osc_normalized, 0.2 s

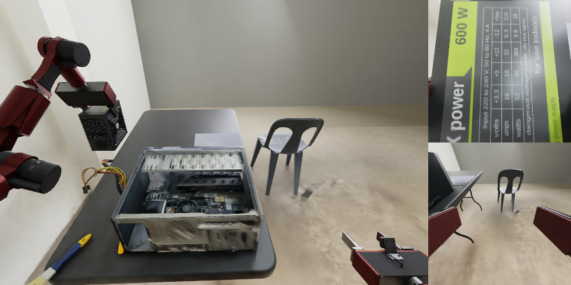R 427 -415 110, 94 1 -35, 1 -100 -1, 92. L 815 437 318, 50 1 -86, 3 -100 0, 89. Base. Camera 87 1 643, 85 0 -53, 0 -100 0

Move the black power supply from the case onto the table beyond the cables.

[0.000, 0.000, 0.000, 0.000, 0.000, 0.000, -1.00, 0.018, -0.014, -0.043, -0.004, -0.008, -0.010, -0.05, 0.000, 0.000, 0.000]
